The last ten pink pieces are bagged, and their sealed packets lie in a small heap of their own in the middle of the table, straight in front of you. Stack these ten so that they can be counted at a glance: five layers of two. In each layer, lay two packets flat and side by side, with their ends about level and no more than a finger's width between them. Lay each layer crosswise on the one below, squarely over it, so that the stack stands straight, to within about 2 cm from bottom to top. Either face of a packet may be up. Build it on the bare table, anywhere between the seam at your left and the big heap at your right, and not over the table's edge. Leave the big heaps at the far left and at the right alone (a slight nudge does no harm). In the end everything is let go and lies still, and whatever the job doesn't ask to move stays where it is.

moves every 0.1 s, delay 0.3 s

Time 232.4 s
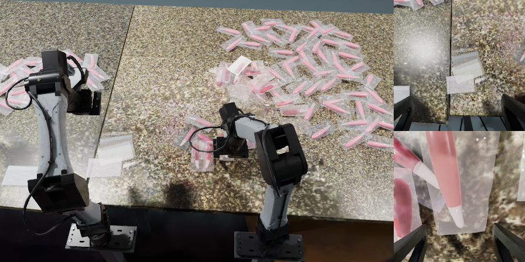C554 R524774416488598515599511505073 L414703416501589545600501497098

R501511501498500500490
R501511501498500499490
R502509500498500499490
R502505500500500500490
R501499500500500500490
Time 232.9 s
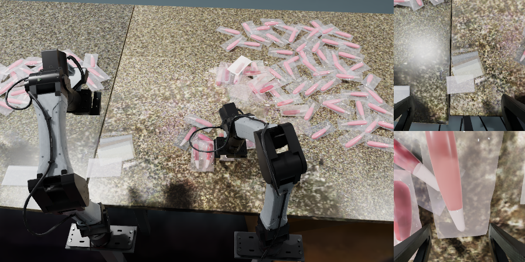C554 R524775417488598514599512505062 L414703416501589545600501497098

R501494500499500500490
R502479501499500500495
R502464502500500500495
R502448513504500501495
R502435522508500502505
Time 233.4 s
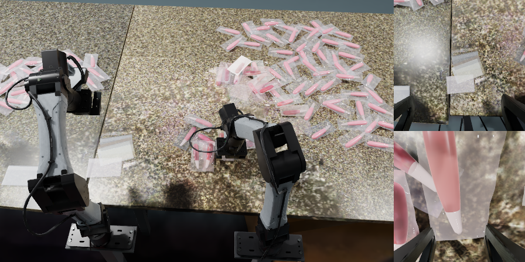C554 R524776416488599512599511505055 L414703416501589545600501497098

R501447523510499503500
R499464518509499503500
R499479509506498502500
R499483507505499501500
R499483508505499501500
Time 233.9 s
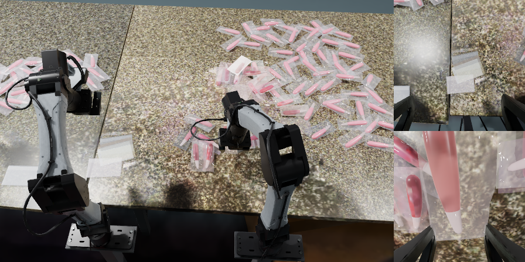C554 R526763417489599509599510503055 L414703416501589545600501497098

R499483508505499501500
R499484507505499501500
R499488505504500501500
R500494502
hold
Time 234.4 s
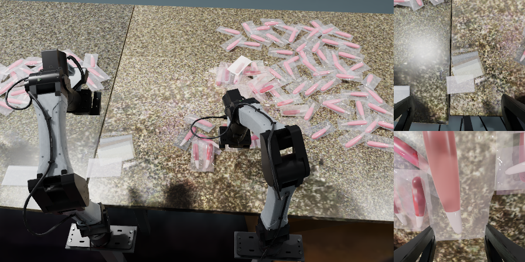C554 R526761418489599511599511504055 L414703416501589545600501497098

hold
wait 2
R513500504498499498500
R525500508497498496500
R536502514496496494500
R539507514494494493500
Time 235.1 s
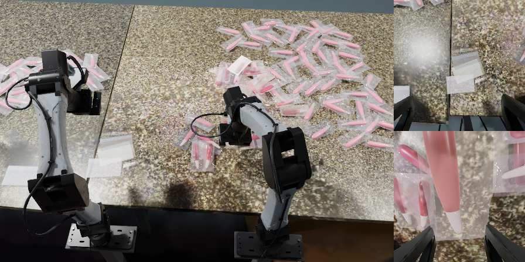C554 R527758418488598513599511505055 L414703416501589545600501497098

R536512512494493493500
R538512512494493492500
R540510512493493491500
R540510512493493491500
R539513512494493491500
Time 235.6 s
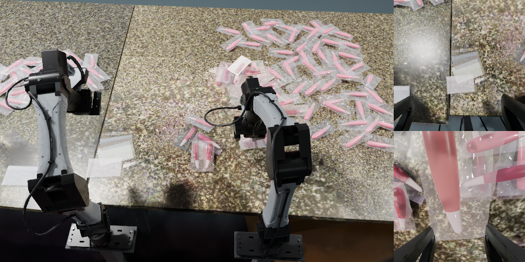C554 R540756423492599509600508506055 L414703416501589545600501497098

R536516510494493492500
R531517508494494493500
R522521504495495495500
R514524502496496496500
R509525500496497497500
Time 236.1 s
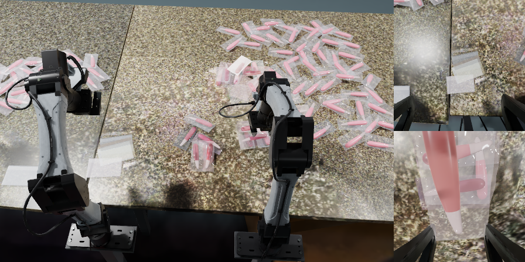C554 R555756429499600505599500510055 L414703416501589545600501497098

R507525498496498497500
R505527494494499498500
R504528491494500498500
R503530491493500498500
R503528490493500498500
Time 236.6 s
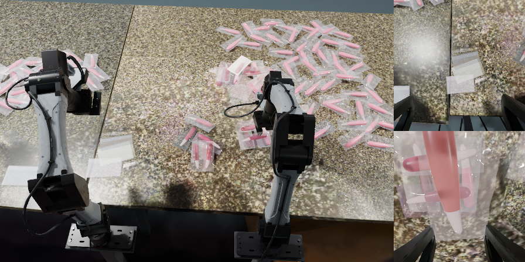C554 R559759432501600506599498514055 L414703416501589545600501497098

R503527490493500498500
R503527490494500498500
R503526490494500498500
R503524490493500498500
R503522490493500498500
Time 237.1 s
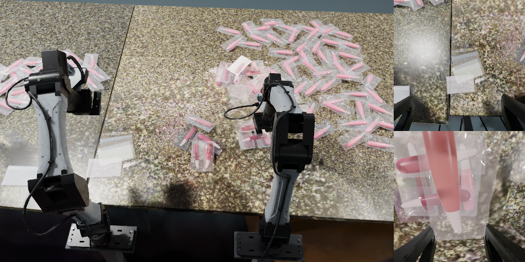C554 R560762432501600506599498514055 L414703416501589545600501497098

R503521491494500498500
R503519491494500498500
R503519491494500498500
R502516492495500499500
R501510495497500499500
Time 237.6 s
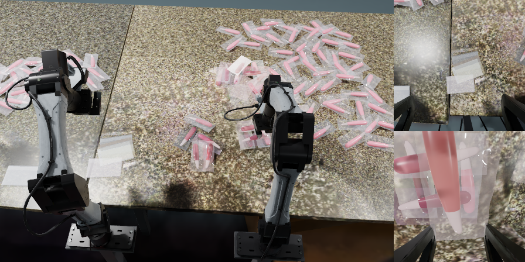C554 R560764432502600505599498514055 L414703416501589545600501497098

R501504498
hold
hold
hold
hold
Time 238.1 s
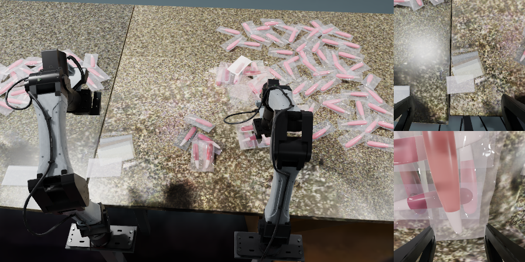C554 R560768430503600500599497514055 L414703416501589545600501497098

hold
hold
hold
R499500500500500500516
R499500500500500500516
R500500500500500500509
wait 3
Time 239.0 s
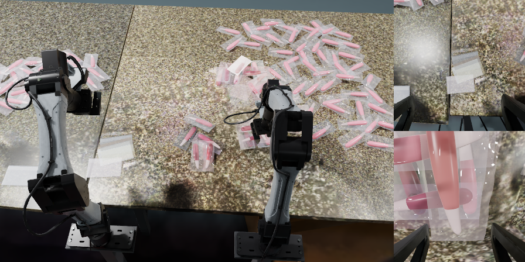C554 R561768430503600500599497514070 L414703416501589545600501497098

R499494501
R499490502
R500477504
R500465509
R492454516505494501521
R484451517506489501521
R472462518506484502510
R459474520507481502500
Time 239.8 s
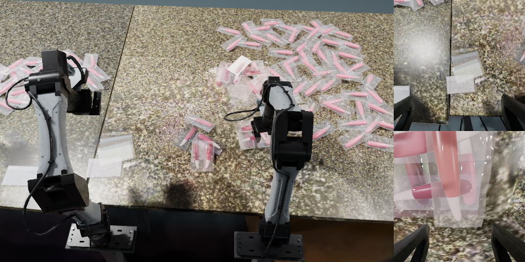C554 R560763429503600497599497514075 L414703416501589545600501497098

R458484517506482503500
R457490515504482503500
R457492515504482503500
R457491515504483503500
R455491514504482504500
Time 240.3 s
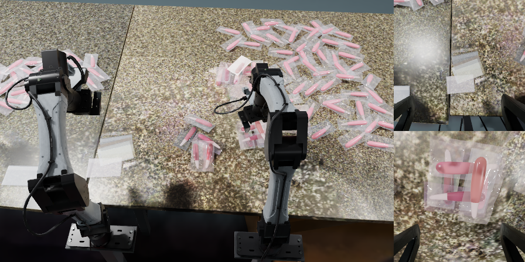C554 R550753435503600503595496532090 L414703416501589545600501497098

R454491515504482504500
R456491514504483504500
R454491513504482504500
R453491514504482503500
R454491513504482503500
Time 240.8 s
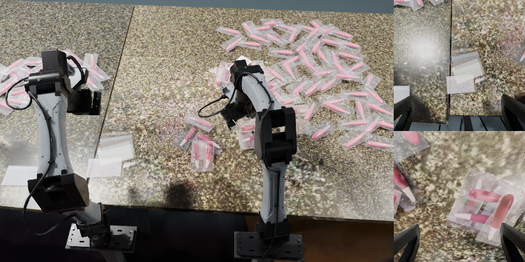C554 R535754440501600506585495552090 L414703416501589545600501497098

R453492513504482503500
R454492512504481503500
R457491511504483503500
R461492509503484503500
R466491508503487503500
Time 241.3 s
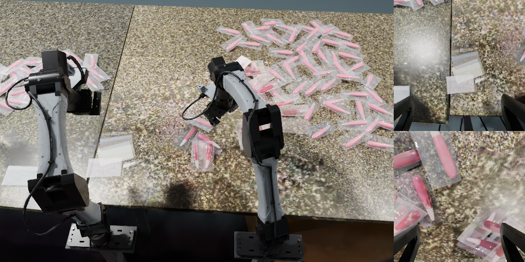C554 R519754446499599510571493570090 L414703416501589545600501497098

R470492507502489503500
R473492505502490503500
R478492503502492503500
R481492501502493503500
R482491501502494503500
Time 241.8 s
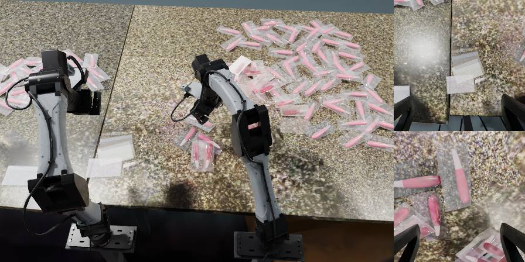C554 R507754449497599513559491581090 L414703416501589545600501497098

R481491502501494503500
R481492501501494503500
R481493502501494503500
R483493500501494503500
R485493500501496503500
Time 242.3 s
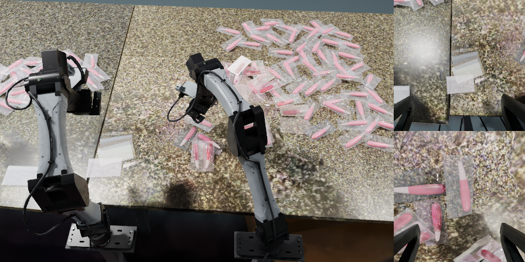C554 R503753451496599514553490584090 L414703416501589545600501497098

R488492499501497503500
R489492499501498503500
R490492498501498503500
R490492498501498503500
R491493498501498503500
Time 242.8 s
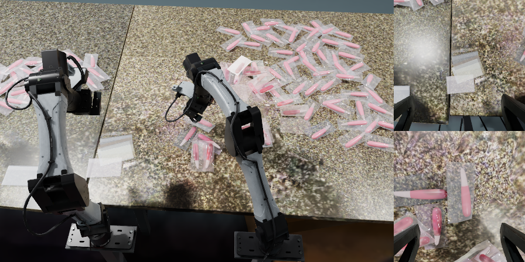C554 R501754452496599514550490586090 L414703416501589545600501497098

R494494499
R497496499
R499496500
R499496500
R500496500
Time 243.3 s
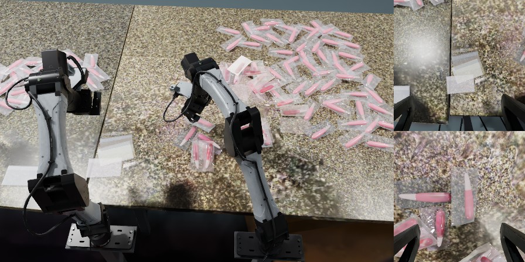C554 R498753451494599514549491587090 L414703416501589545600501497098

R500496501
R500496501
R500496501
R500496501
R500497501
R500497501
R500497500
R500497500
R500497500
R500497500
R500497500
R500497500
R500498500
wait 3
R501502500
